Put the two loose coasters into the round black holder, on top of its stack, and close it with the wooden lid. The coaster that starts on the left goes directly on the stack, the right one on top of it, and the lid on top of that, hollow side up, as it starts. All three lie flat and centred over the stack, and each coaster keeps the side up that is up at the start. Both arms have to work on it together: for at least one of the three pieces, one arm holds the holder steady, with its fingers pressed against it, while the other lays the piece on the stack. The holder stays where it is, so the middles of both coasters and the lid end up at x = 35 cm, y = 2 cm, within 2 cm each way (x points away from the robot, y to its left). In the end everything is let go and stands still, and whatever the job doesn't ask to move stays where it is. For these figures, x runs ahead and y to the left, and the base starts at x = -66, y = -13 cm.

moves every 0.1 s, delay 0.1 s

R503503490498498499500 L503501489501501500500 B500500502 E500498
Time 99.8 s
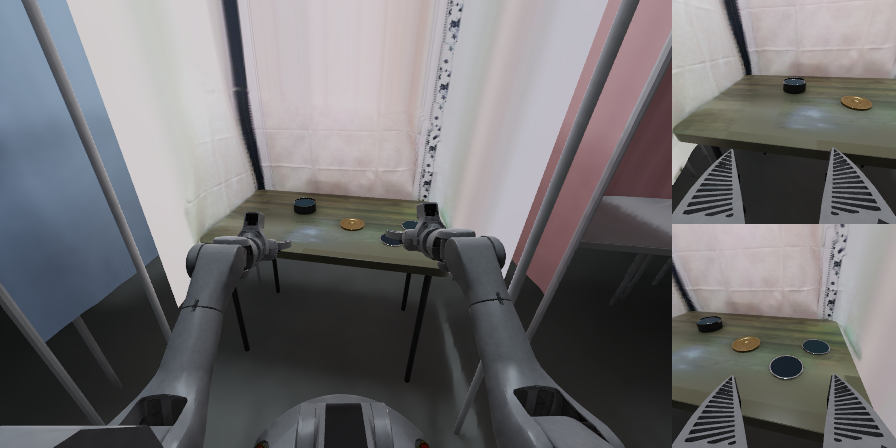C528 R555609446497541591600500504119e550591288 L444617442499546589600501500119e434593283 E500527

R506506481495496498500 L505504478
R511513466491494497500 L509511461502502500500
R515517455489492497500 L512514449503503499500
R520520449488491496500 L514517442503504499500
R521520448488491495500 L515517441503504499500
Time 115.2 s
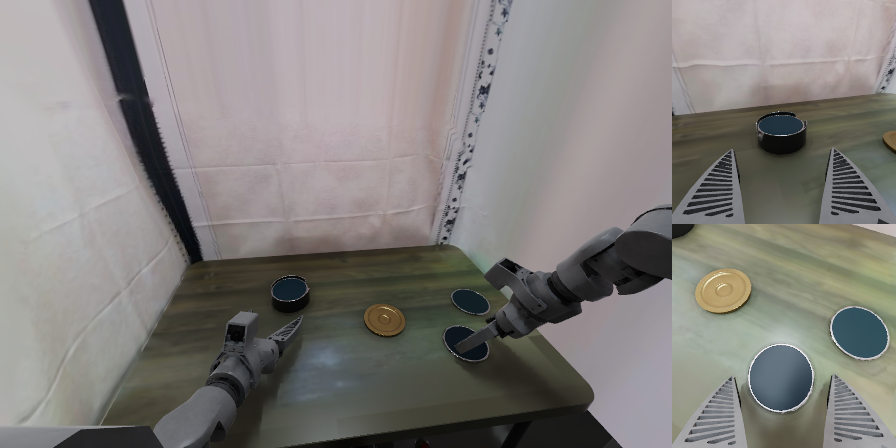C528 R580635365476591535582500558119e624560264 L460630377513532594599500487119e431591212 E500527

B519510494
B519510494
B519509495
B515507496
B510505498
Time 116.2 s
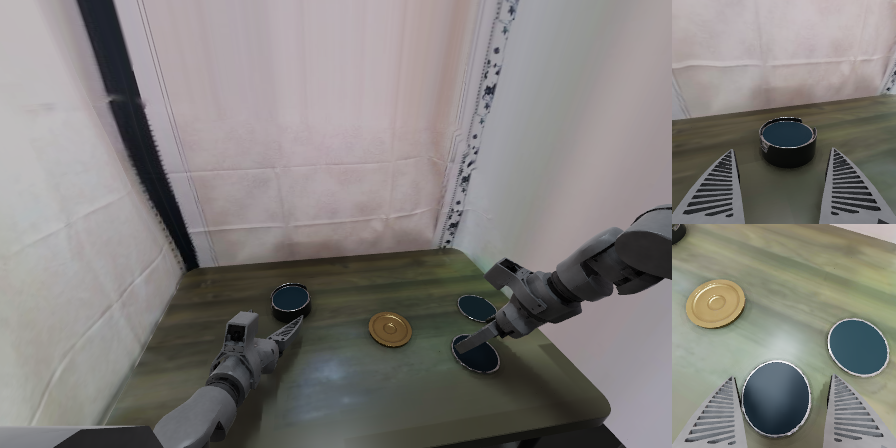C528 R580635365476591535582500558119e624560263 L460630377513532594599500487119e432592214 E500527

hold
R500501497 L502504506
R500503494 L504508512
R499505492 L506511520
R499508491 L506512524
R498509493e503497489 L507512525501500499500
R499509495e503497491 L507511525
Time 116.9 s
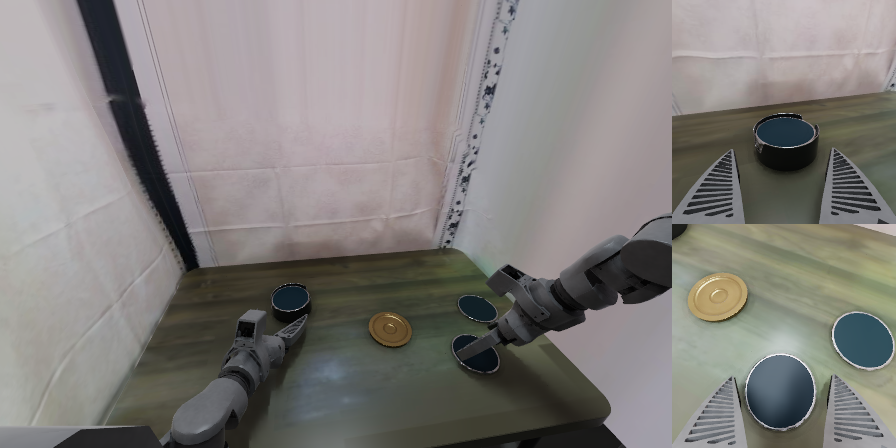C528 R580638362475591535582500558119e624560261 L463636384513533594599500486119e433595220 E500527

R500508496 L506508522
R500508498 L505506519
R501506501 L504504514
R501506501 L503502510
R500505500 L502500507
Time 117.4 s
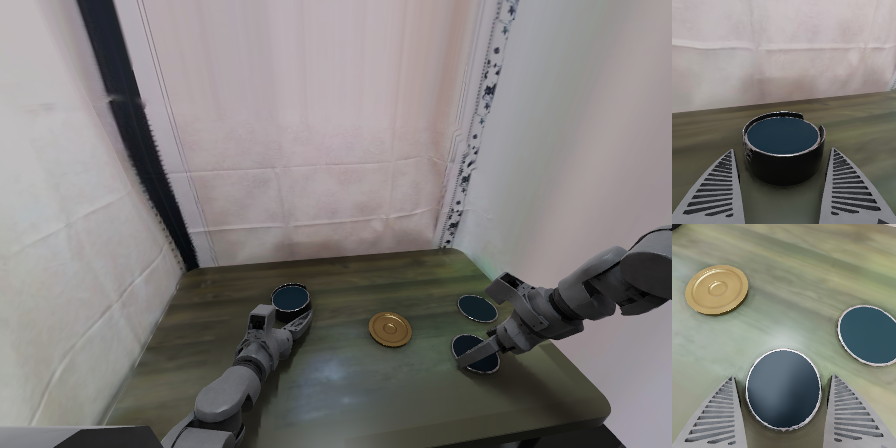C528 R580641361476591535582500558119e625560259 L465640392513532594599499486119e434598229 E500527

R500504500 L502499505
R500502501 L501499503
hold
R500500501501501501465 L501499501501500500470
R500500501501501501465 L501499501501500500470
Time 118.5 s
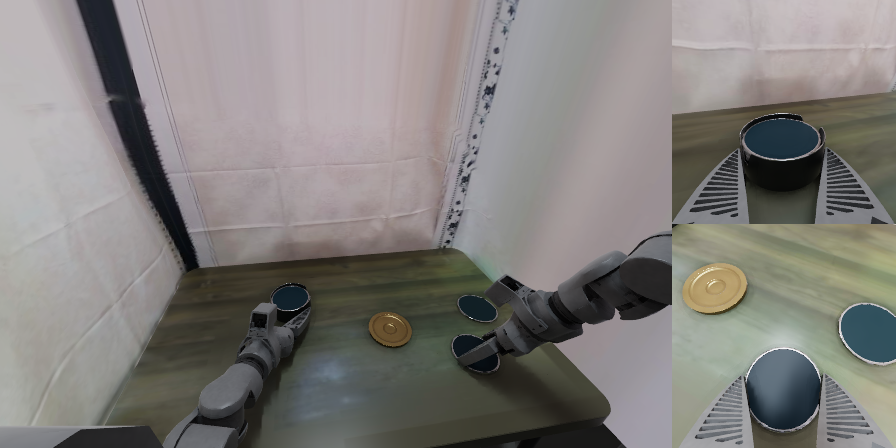C528 R580641361475590535582500557096e624561260 L465640393513531594599499486103e434598230 E500527

R483470506500501500490
R468469512500502500490
R453472524502503501490e488507546
R449479531504504500490
R448481535504505499490
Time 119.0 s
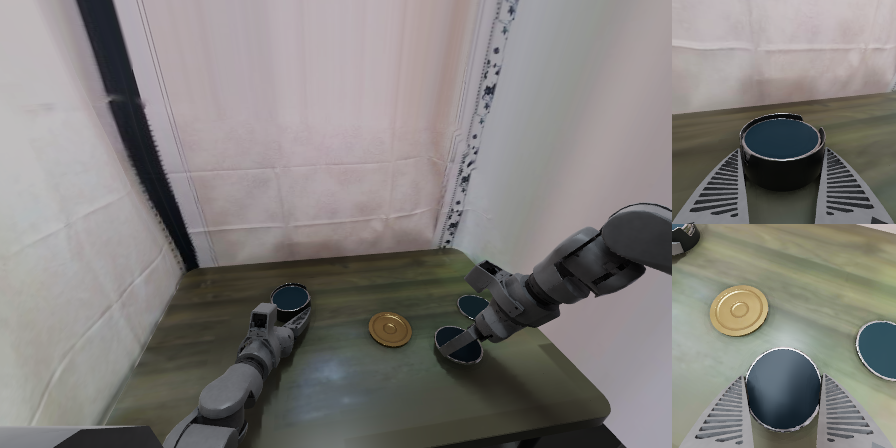C528 R564634363477591534584502554096e619564273 L465640393513531594599499486103e434598230 E500527

R441481534503504500490e475506552
R436481535503504501490e475500552
R440475541505505501490
R443478537504505501490
R441483530503504501490
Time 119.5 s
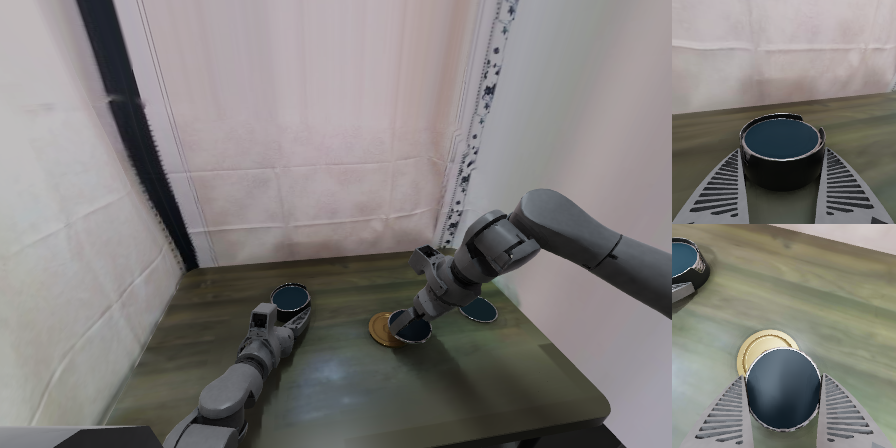C528 R536633373480592534588501548096e608564295 L465640393513531594599499486103e434598230 E500527

R444478534504504501490
R446473539505505501490
R444475537504505501490
R441476535504504502490
R439481530504504502490
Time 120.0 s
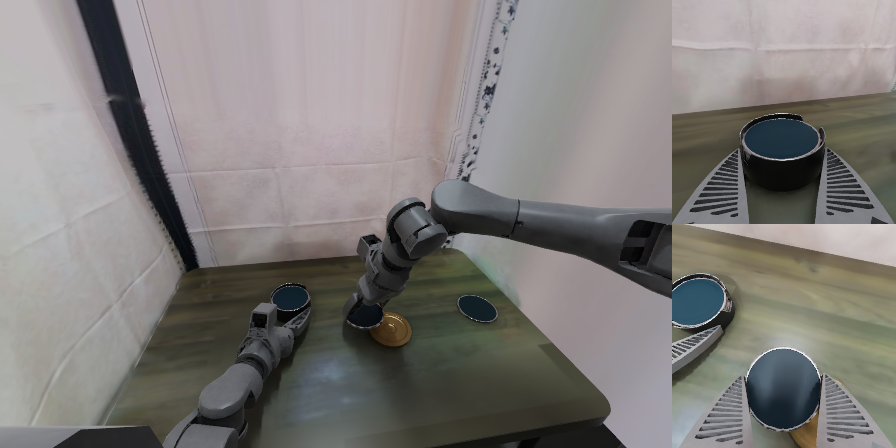C528 R509629385483591537591500541096e594551315 L465640393513531594599499486103e434598230 E500527

R438489523502503501490e451476532
R439490521502502501490
R438491520502502501490
R452497511
R464499506500501500490e467486509
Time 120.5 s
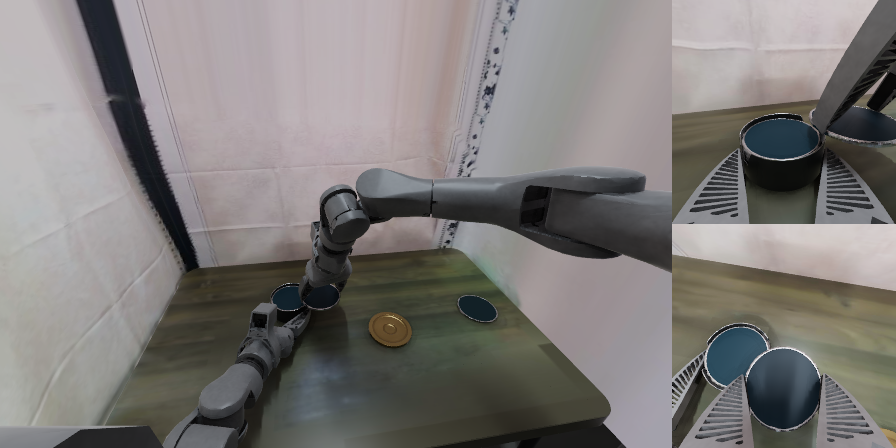C528 R482627394485590540593500536096e573544327 L465640393513531594599499486103e434598230 E500527

R481499503e484486506
R489491505
R496495501
R497497500
R497497500
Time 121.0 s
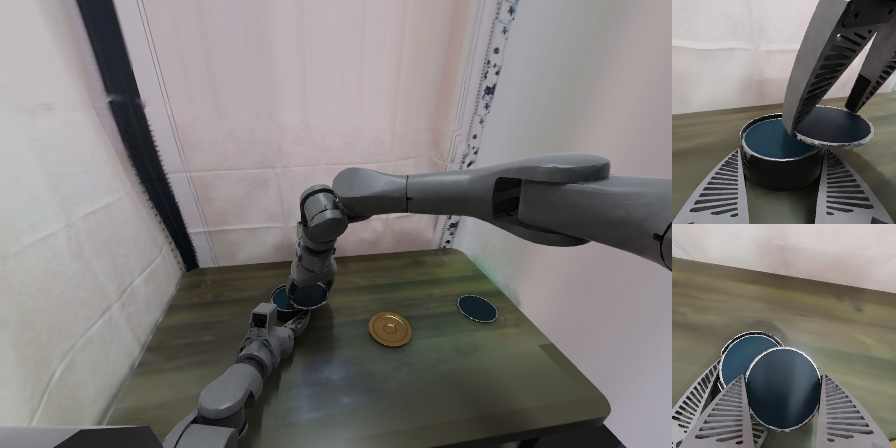C528 R478628395485591540594500535096e566541328 L465640393513531594599499486103e434598230 E500527

R497497500
R497498500
R498498500
R499498500
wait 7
R492501502
R484501504
R478502504
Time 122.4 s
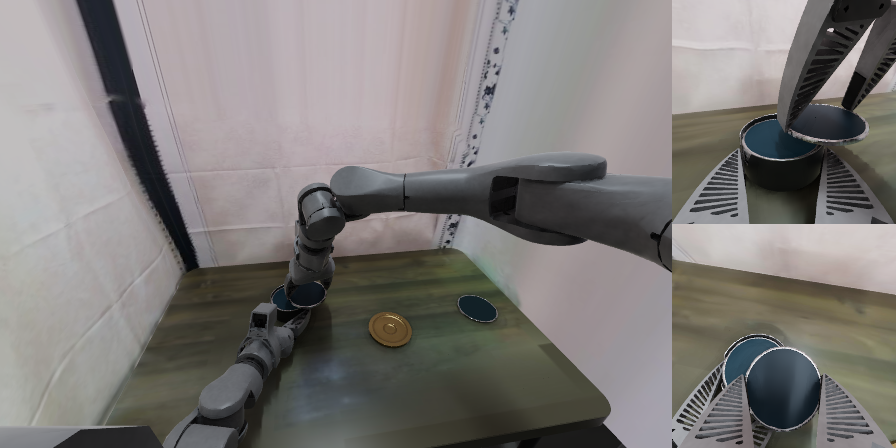C528 R475627396485590540594500535096e563540329 L465640393513531594599499486103e434598230 E500527

R479503503e479486503
R486503500e487482504
R488498506
R489501505
R492505502
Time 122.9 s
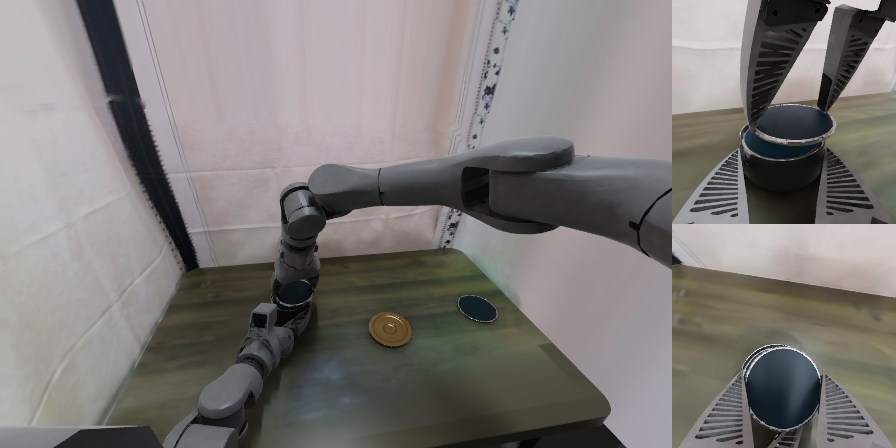C528 R467627398484590540594501535096e555536330 L465640393513531594599499486103e434598230 E500527

R495507500e492490501
R496509498e493488501
R495500504
R498503502
R500508501
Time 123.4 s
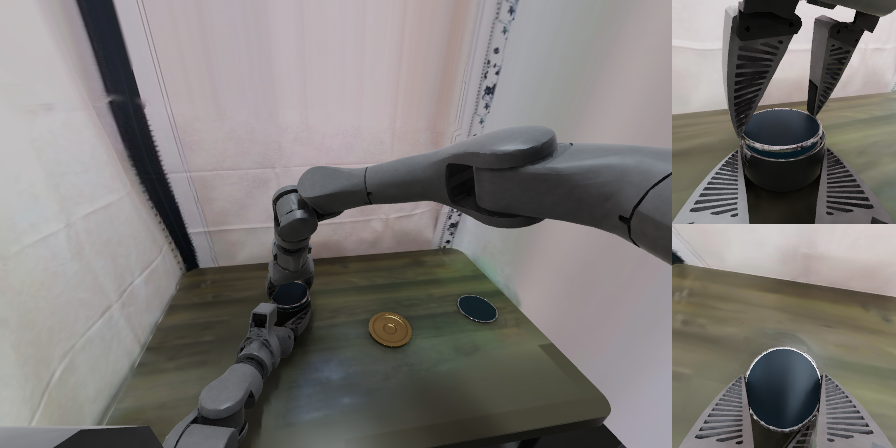C528 R464629398484590540594501535096e551534330 L465640393513531594599499486103e434598230 E500527

R501507500e498492501
R502508499e499491501
R499501502
R500503501
R502503501
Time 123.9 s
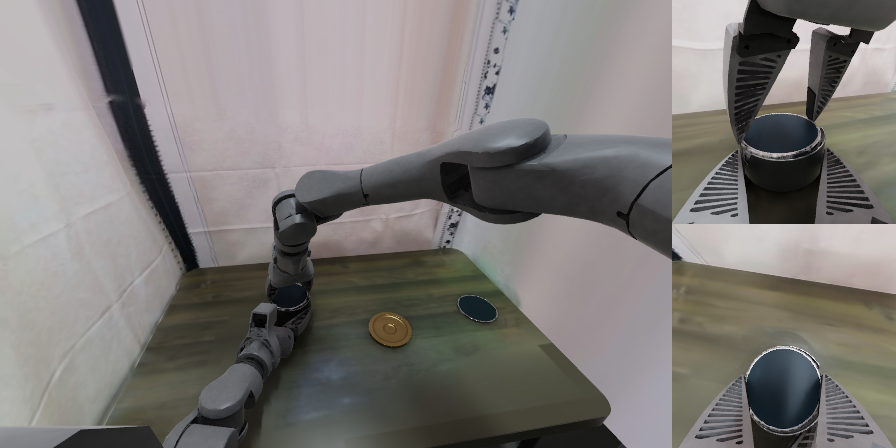C528 R464631398485590540594501535096e550532330 L465640393513531594599499487103e434598230 E500527

R502503500
R502503500
R501503500
R501503500
R502502500
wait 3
R500501500500500500515
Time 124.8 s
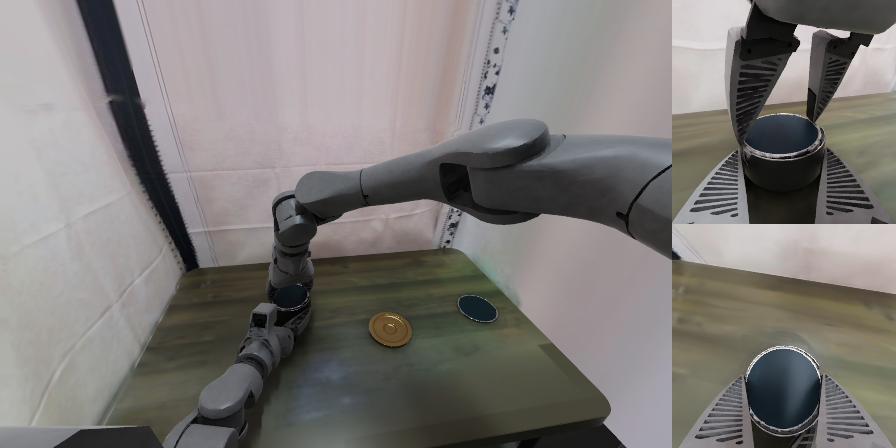C528 R464632398485590540594500535096e550532330 L465640393513531594599499487103e434598230 E500527

R500501500500500500515
R500500499500500500512
hold
hold
hold
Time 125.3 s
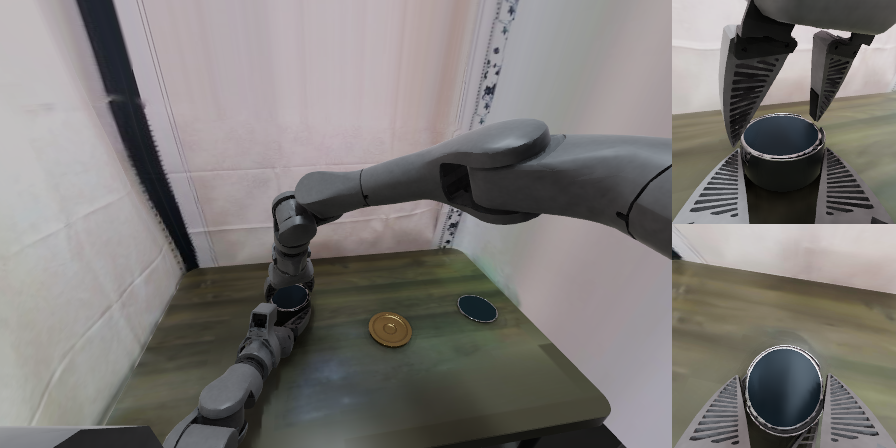C528 R464632398485590540594500535109e552531330 L465640393513531594599499487103e434598230 E500527

hold
R503489500
R505479500
R524478498500500501505
R543485494500501501505
R556491497501502500507
R560495498501502500505e553478495
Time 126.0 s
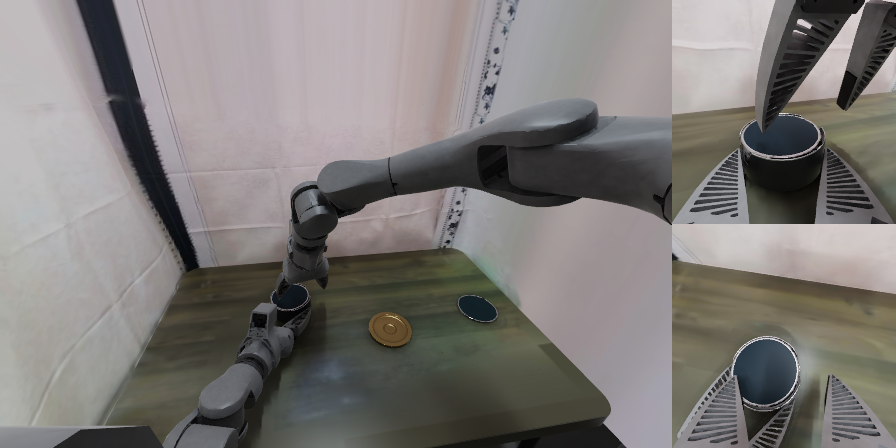C528 R479627394485591539594501535115e566526330 L465640393513531594599499486103e434598230 E500527

R560497499501502500505e551479491
R557494501501503501500
R557497502501504501500
R558500502501504501500
R557501503500504501500
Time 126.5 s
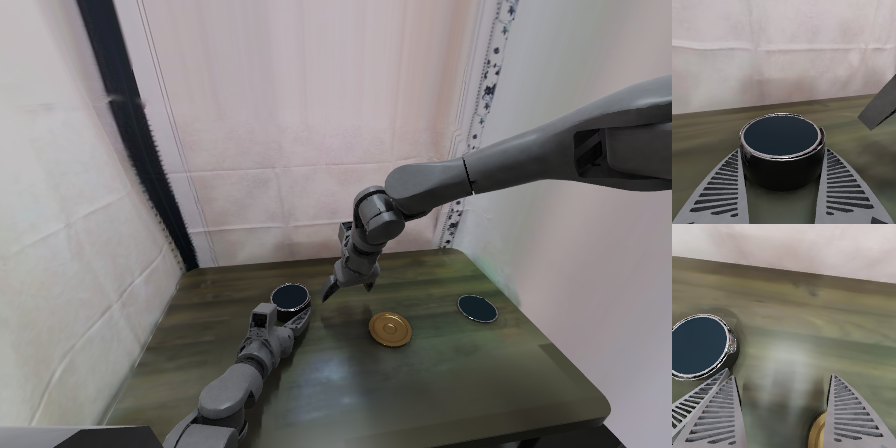C528 R509628393487590541595500530118e590520324 L465640393513531594599499486103e434598230 E500527

R558501504500504500500
R558502504500503500500
R557503502500503500500
R558503502501504500500
R558503502501504501500e531509471
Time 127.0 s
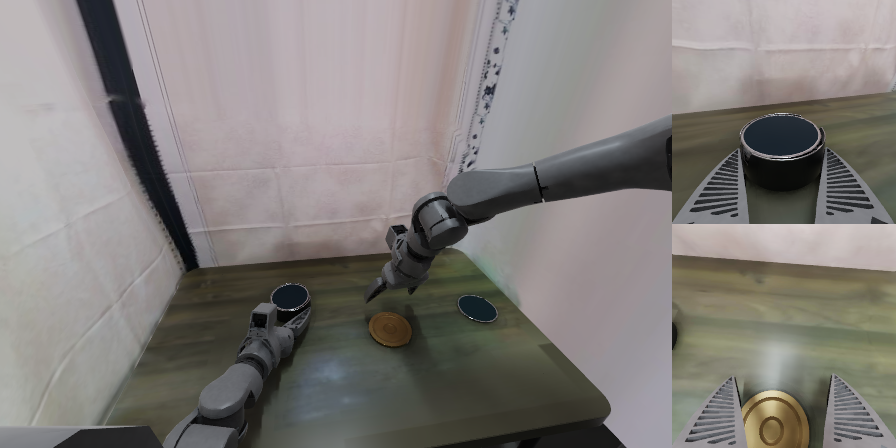C528 R539632395490590542597500524118e608520313 L465640393513531594599499486103e434598230 E500527

R557503502500504501500e527511470
R558505500499504501500
R558506501499504500500
R560506501500504500500
R558503503500504500500
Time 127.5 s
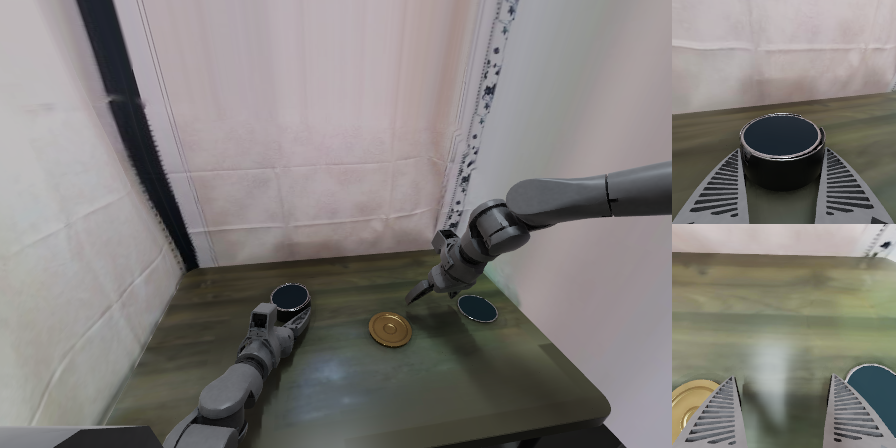C528 R568635396492590542598501518118e619524300 L465640393513531594599499486103e434598230 E500527

R559504502500504500500
R558503503500504500500e511510479
R558504501500504500500e509511481
R545508497499504500500
R532506497
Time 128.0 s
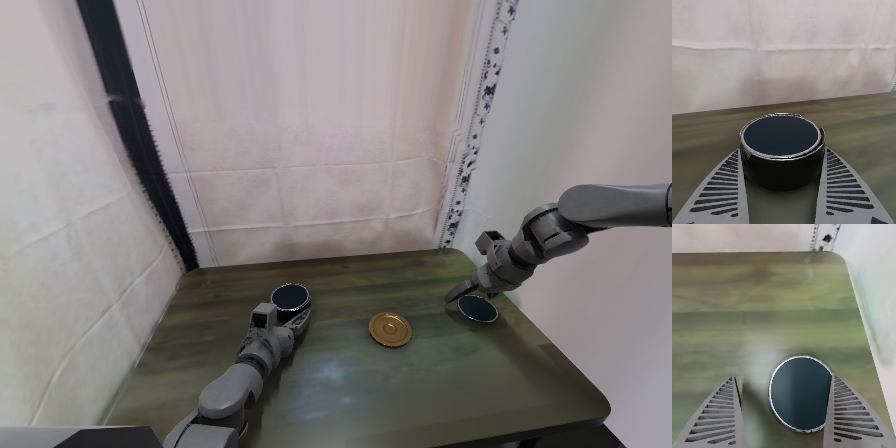C528 R595637398495590543599500512118e624527291 L465640393513531594599499486103e434598230 E500527

R515503498
R506502497
R500501498
R500501498
hold
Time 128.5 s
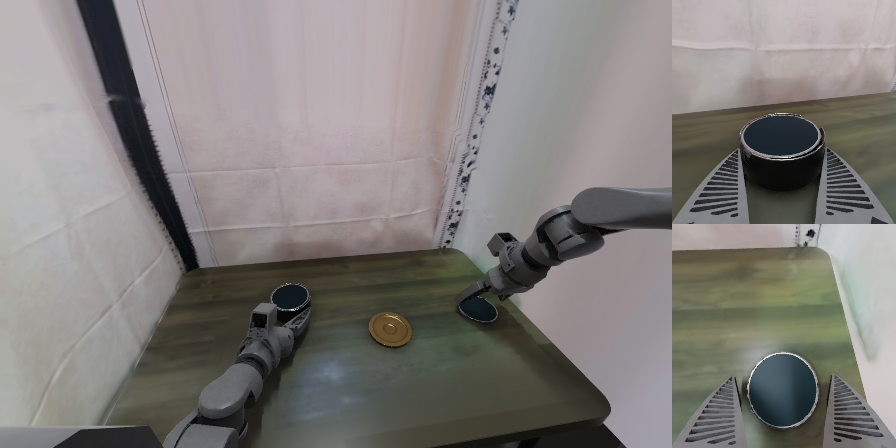C528 R599637398495590543599500511118e625527289 L465640393513531594599499486103e434598230 E500527

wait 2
R500504499
R499508499
R499509500
R498508501
R499507501
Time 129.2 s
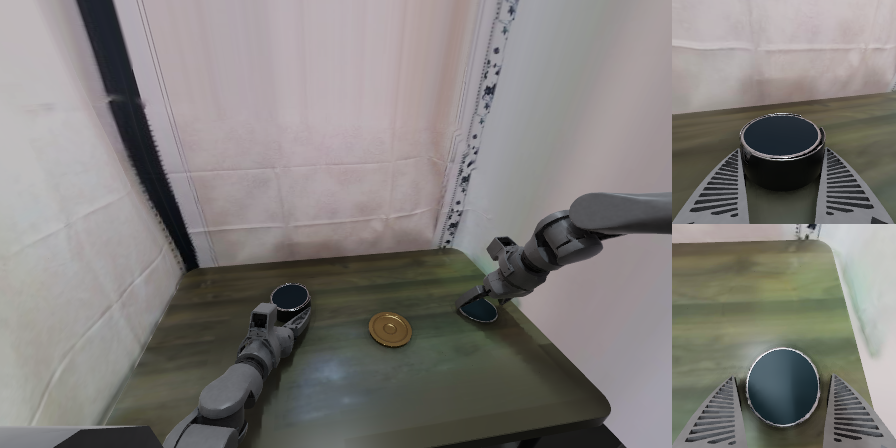C528 R599641396495591542599500511118e625528290 L465640393513531594599499486103e434598230 E500527

R499506501
R499504502
R499502502
R500501502
R500500502
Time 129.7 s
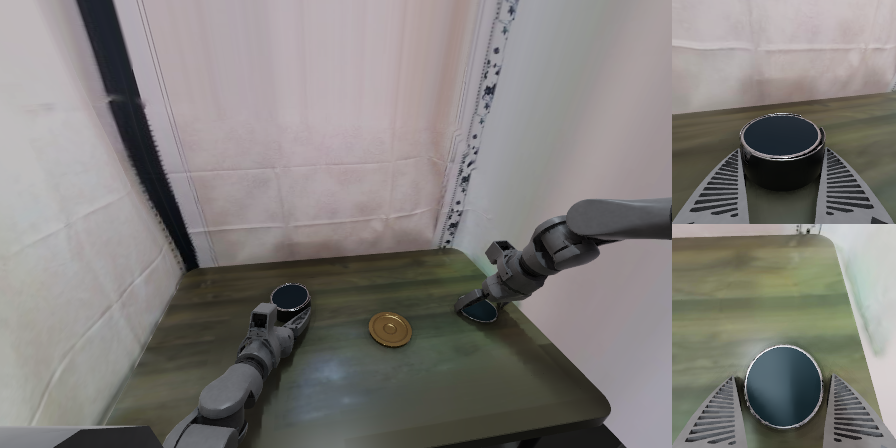C528 R599643396495591542599500511118e624529290 L465640393513531594599499486103e434598230 E500527

R499499502500500500465
R499499502500500500465
R499499502501500500483
R499498501501500500487
R499497501501500500487
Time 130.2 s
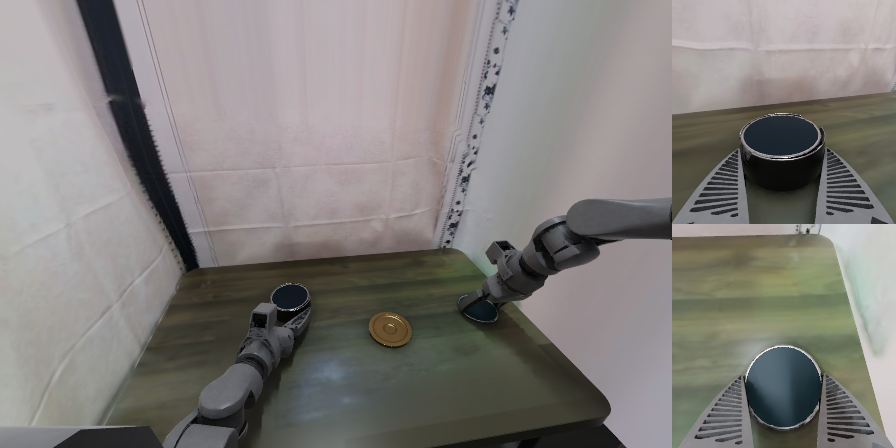C528 R598643396495591542599500512098e625528290 L465640393513531594599499486103e434598230 E500527

R501498501500500500487
R500486502e501492499
R500474502
R479465505
R462466503502498501490
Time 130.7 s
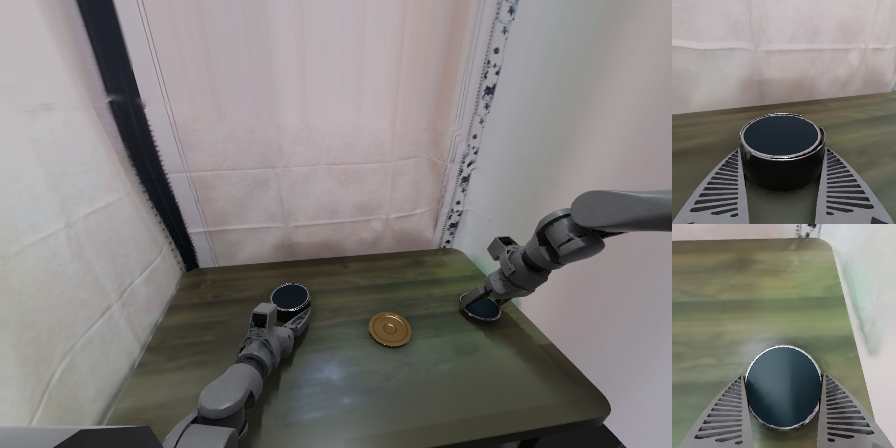C528 R597637395496591541599500511098e624526290 L465640393513531594599499486103e434598230 E500527

R447475502502496501490
R442485501501496500490
R437490502501496500490
R436492501501496500490
R436494498501496501490
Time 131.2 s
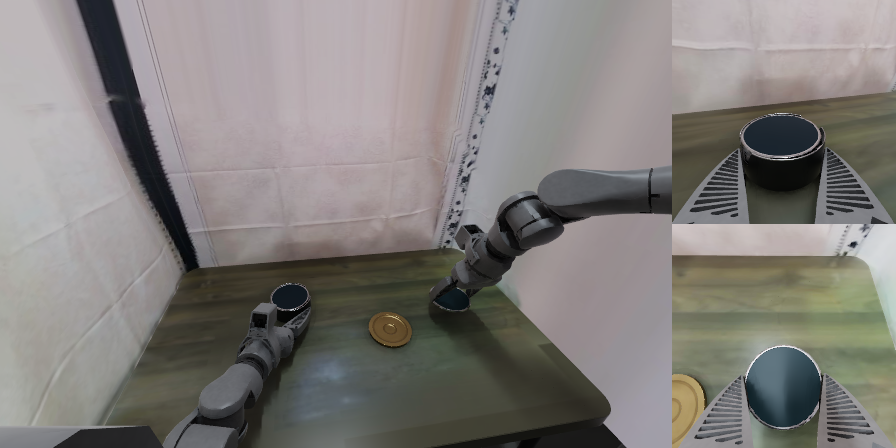C528 R572630394493591541599500516098e622523296 L465640393513531594599499486103e434598230 E500527

R436494498501495501490e484505524
R436495498501496500490e481507526
R437500493500496500490
R436498494500496501490
R436495497500496501490
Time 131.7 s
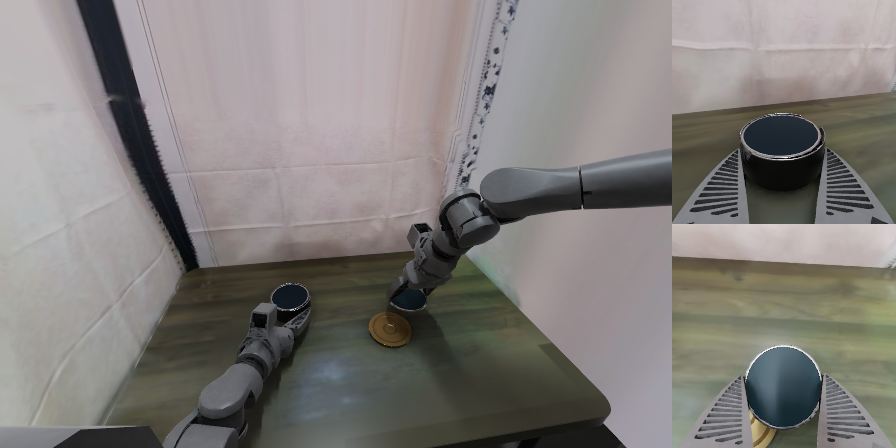C528 R539628392490590541597500523098e611524310 L465640393513531594599499486103e434598230 E500527

R436496496500496500490
R437496497500496500490
R436496498500496500490
R436495499501496500490
R436496501501496501490
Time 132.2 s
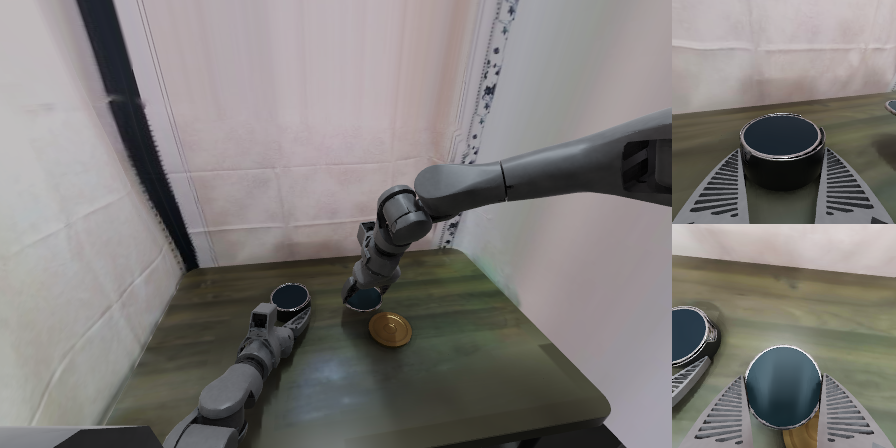C528 R509626390488591541595500530098e592524323 L465640393513531594599499486103e434598230 E500527

R436498504500497501490
R437499508500497500490e445495518
R437499509e441494514
R438497514501498500490
R439498514501497501490
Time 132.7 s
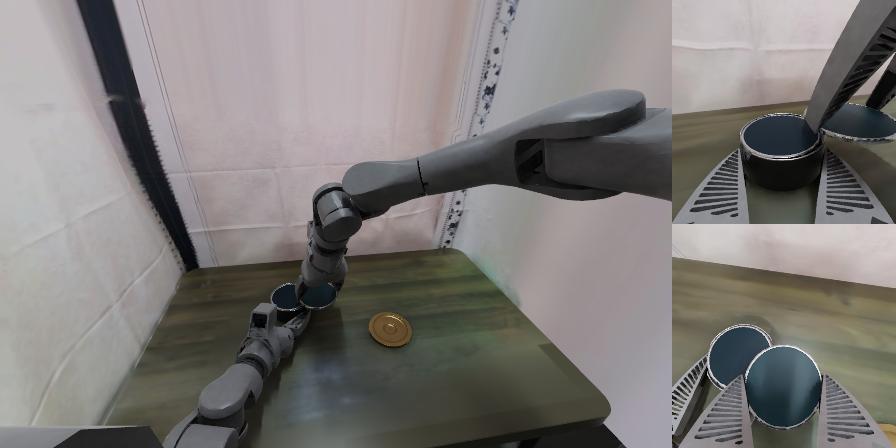C528 R479626395486590540594500533098e568526330 L465640393513531594599499486103e434598230 E500527

R452505507
R466510502
R481507500
R491502498e491497499
R496499498e497494500
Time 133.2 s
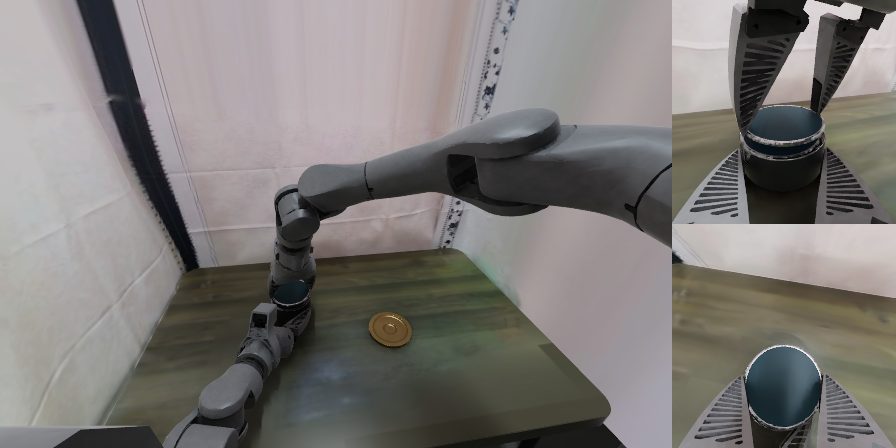C528 R466629397485591539593500536098e552529330 L465640393513531594599499486103e434598230 E500527

R497495502
R497495502
R498497501
R498497501
R499498500
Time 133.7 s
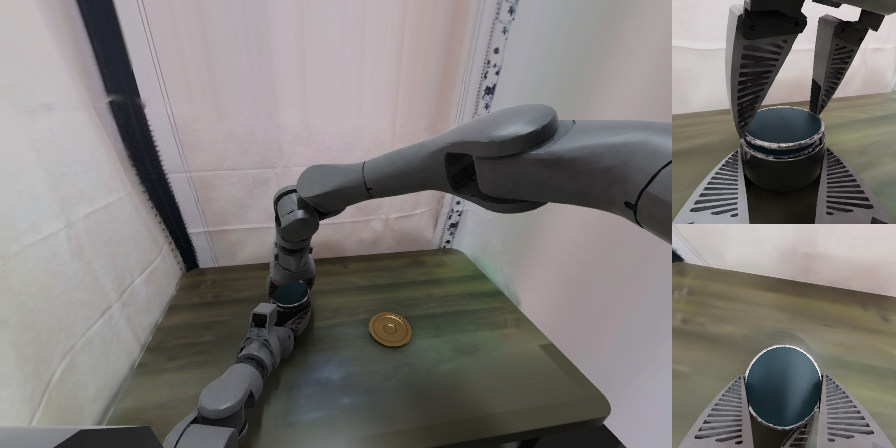C528 R465629397484590540593501536098e552528330 L465640393513531594599499486103e434598230 E500527

hold
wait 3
R500502501
R501504501
R501506500
R501508499
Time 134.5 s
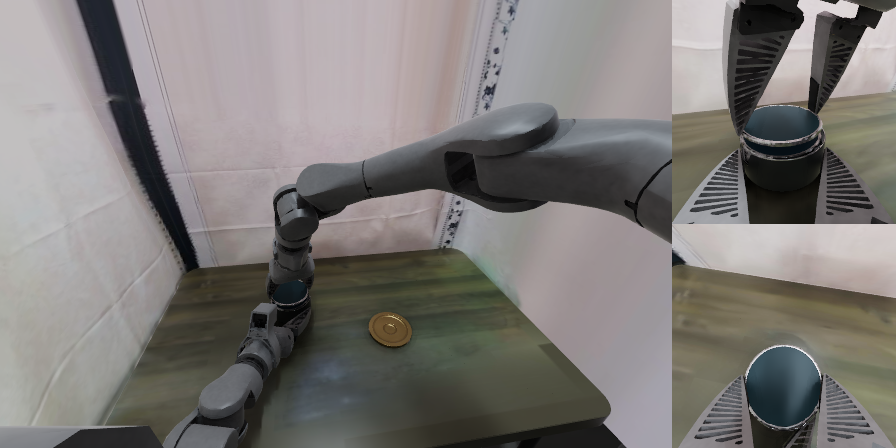C528 R465629398484590540593501535097e551528330 L465640393513531594599499486103e434598230 E500527

R501508499e496496500
R501507499e495494500
R498499502501500500514
R499499501500500500514
R501501500500500499511
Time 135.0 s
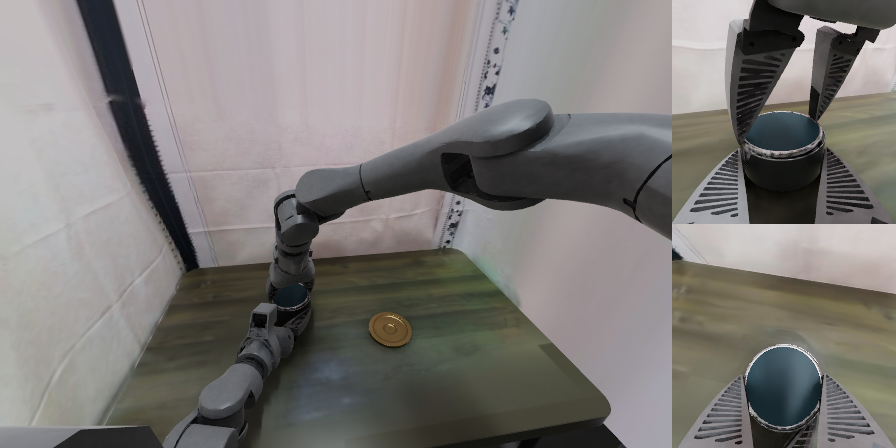C528 R465631397484590540594501535107e551527330 L465640393513531594599499486103e434598230 E500527

R501501500
hold
hold
hold
R503490499
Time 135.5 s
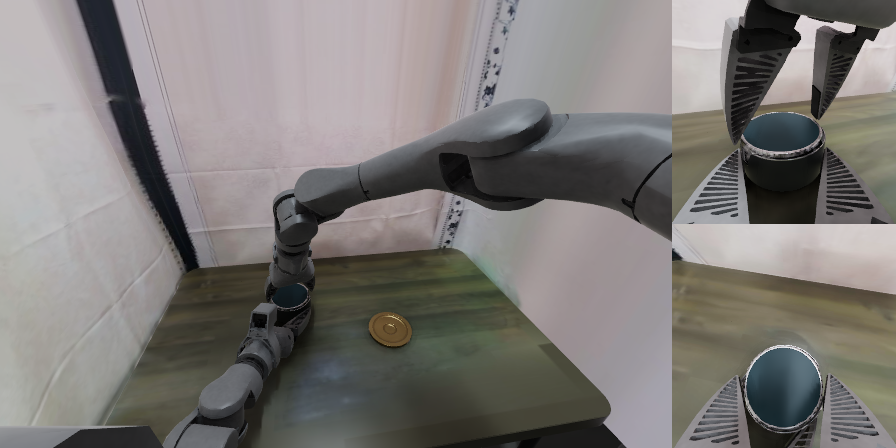C528 R465631397485590540594500535109e552526331 L465640393513531594599499486103e434598230 E500527

R504480499
R522481499500501501505
R540486496500502501505
R554493496501503501507
R556498496501503500505
